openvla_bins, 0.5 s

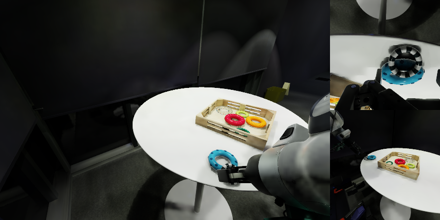R 205 179 374, 2 43 90, -100 7 -1, 82. Camera 403, -4 -88 -48

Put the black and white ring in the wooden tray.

128 127 129 129 129 128 237
